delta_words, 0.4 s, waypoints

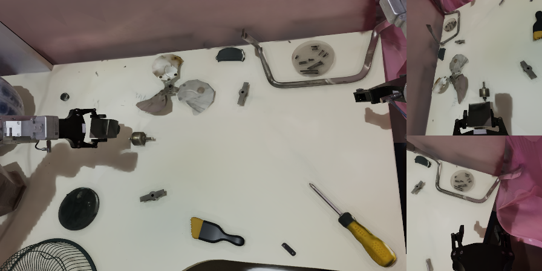R 163 571 316, -13 82 56, 98 0 21, 69. L -441 593 326, 54 79 29, -8 40 -91, 49. Camera 700, -27 87 40, 96 29 0

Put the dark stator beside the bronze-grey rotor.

R right 0 tipaway 0 L left 40 down 55 away 6 tipnear 1 ccw 1 close 42
